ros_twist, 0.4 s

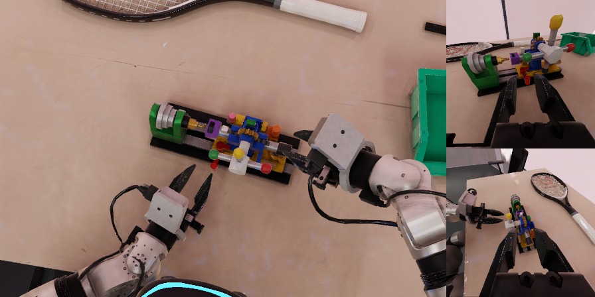R 317 -71 190, 29 80 -52, 95 -32 3, 27. L 272 61 77, 94 -31 -12, -31 -95 1, 27. Camera 81 -19 936, 27 6 -96, 22 -98 0

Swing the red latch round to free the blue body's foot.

right_twist: {linear: {x: 0.000, y: 0.000, z: 0.000}, angular: {x: 0.00, y: 0.00, z: 0.00}}
right_gripper: {position: 0.028}
left_twist: {linear: {x: -0.001, y: -0.013, z: -0.028}, angular: {x: 0.01, y: 0.05, z: 0.00}}
left_gripper: {position: 0.027}
